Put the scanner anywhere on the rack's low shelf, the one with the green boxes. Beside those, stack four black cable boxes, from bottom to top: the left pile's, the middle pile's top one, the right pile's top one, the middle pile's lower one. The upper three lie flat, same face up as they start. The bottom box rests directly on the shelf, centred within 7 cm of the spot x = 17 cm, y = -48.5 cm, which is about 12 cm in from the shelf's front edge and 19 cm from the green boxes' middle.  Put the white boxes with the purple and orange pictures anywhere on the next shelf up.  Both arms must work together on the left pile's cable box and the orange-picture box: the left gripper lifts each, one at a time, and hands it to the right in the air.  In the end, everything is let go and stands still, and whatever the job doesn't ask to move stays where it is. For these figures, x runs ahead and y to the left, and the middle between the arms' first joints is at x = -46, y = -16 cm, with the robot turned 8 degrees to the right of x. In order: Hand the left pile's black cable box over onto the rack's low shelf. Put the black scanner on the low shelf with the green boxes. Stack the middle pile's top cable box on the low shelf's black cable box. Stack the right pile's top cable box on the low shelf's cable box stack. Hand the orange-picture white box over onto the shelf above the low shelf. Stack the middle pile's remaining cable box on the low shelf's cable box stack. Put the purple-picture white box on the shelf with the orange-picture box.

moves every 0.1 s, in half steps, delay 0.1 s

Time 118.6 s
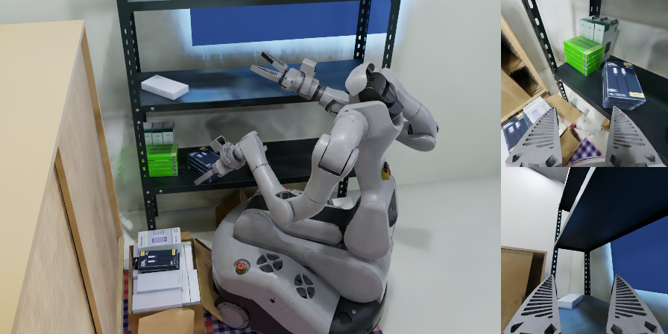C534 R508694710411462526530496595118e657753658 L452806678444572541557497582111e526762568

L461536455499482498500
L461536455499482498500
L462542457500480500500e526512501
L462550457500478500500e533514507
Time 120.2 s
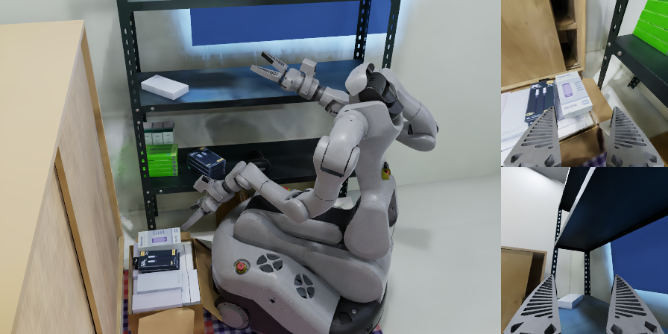C534 R508694710411462526530496595118e657753658 L435842656433574510511497599116e537765576

L492514495501494502500
L492510495501494502500
L492510497
L495510498500496500500
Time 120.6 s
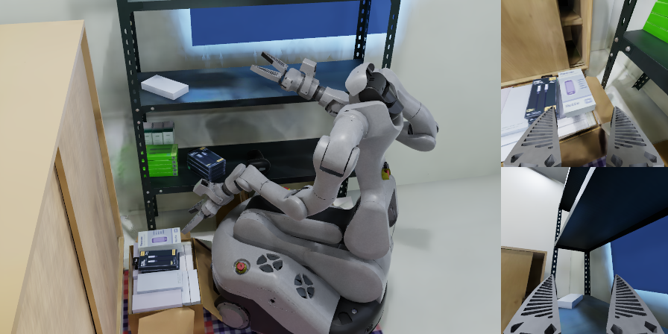C534 R508694710411462526530496595118e657753658 L435845655433573507507497600116e536765578

L492508497
L493508498500496500500
L493504498
L494498500
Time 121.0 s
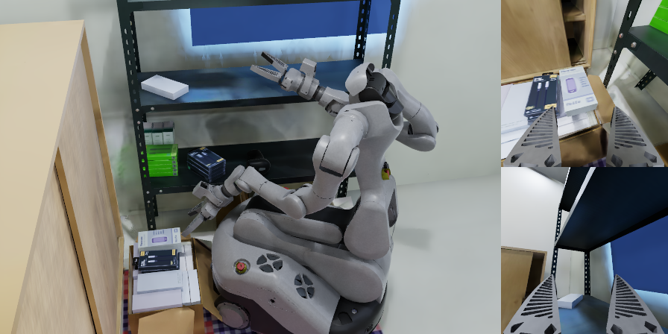C534 R508694710411462526530496595118e657753658 L434847655433574506505497600116e535764579

L496496500
L496498500
L496498500
L496496500
L496496501
